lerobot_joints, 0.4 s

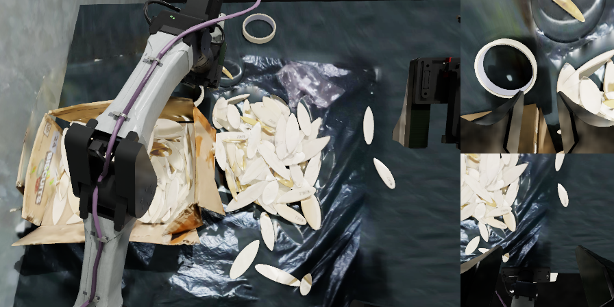R joints -12 85 111 -87 -6 -10, 277 -275 315, 50 0 -87, 0 -100 0, 87. L joints -19 142 134 -58 -4 -5, 518 60 73, 41 -7 -91, -22 -97 -3, 40. Camera 98 2 699, 36 -1 -93, -2 -100 0
{"right_j1.pos": -11.5, "right_j2.pos": 85.1, "right_j3.pos": 111.4, "right_j4.pos": -86.6, "right_j5.pos": -5.6, "right_j6.pos": -10.0, "right_grip.pos": 100, "left_j1.pos": -19.4, "left_j2.pos": 141.6, "left_j3.pos": 133.9, "left_j4.pos": -58.1, "left_j5.pos": -4.3, "left_j6.pos": -5.0, "left_grip.pos": 46}

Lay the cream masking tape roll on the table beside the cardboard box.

{"right_j1.pos": -11.5, "right_j2.pos": 85.1, "right_j3.pos": 111.4, "right_j4.pos": -86.6, "right_j5.pos": -5.6, "right_j6.pos": -10.0, "right_grip.pos": 100, "left_j1.pos": -17.7, "left_j2.pos": 143.2, "left_j3.pos": 132.7, "left_j4.pos": -53.5, "left_j5.pos": -1.9, "left_j6.pos": -2.4, "left_grip.pos": 46}
